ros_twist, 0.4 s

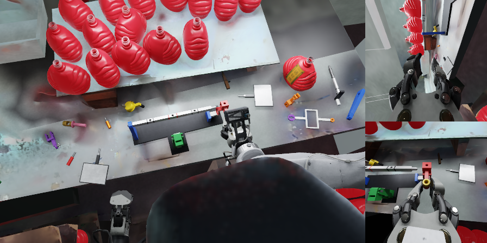R 433 -196 119, 89 1 -47, -2 -100 -5, 18. L 272 186 151, 95 -26 -17, -17 2 -98, 23. Camera 163 35 1042, 31 -8 -95, -26 -97 0

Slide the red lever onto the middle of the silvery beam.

right_twist: {linear: {x: 0.001, y: 0.003, z: 0.000}, angular: {x: -0.01, y: 0.00, z: 0.00}}
right_gripper: {position: 0.000}
left_twist: {linear: {x: 0.000, y: 0.000, z: 0.000}, angular: {x: 0.00, y: 0.00, z: 0.00}}
left_gripper: {position: 0.024}
